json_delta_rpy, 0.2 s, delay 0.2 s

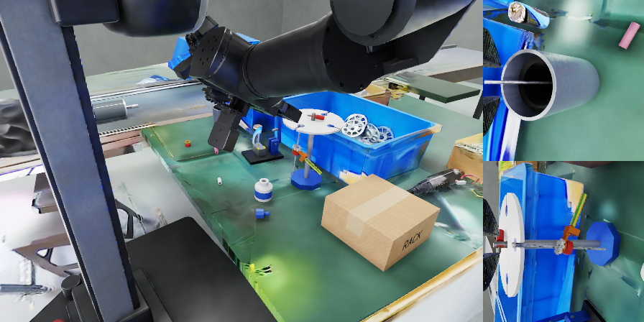R 270 -120 226, 82 13 -56, -16 99 0, 16. L 352 263 140, 39 6 -92, -7 100 4, 28. Camera -246 -626 523, 51 70 -50, 81 -59 0

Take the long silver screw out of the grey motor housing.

{"right": {"grip": 0.19}, "left": {"position": {"x": 1.4, "y": 0.3, "z": 0.9}, "rotation": {"roll": 0.0, "pitch": -0.1, "yaw": 0.2}, "grip": 0.00}}
